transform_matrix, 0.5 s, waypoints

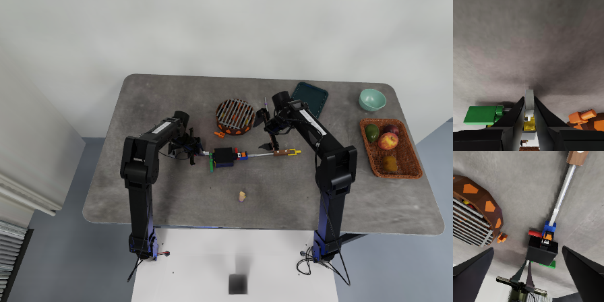R 428 -90 119, 12 47 -88, -94 -22 -25, 87. L 400 137 21, 4 -49 -87, 100 8 0, 9. Camera -126 47 979, 49 -1 -87, 1 -100 2
right matrix: 0.310 -0.943 0.124 0.428 -0.857 -0.221 0.466 -0.090 -0.412 -0.251 -0.876 0.119; gripper: 0.087
left matrix: -0.070 0.997 0.040 0.400 0.865 0.080 -0.495 0.137 -0.496 0.000 -0.868 0.021; gripper: 0.009

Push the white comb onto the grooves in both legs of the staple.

right matrix: 0.151 -0.988 0.016 0.406 -0.862 -0.124 0.492 -0.009 -0.484 -0.088 -0.871 0.084; gripper: 0.088
left matrix: -0.069 0.997 0.040 0.400 0.865 0.080 -0.495 0.137 -0.496 0.000 -0.868 0.020; gripper: 0.000
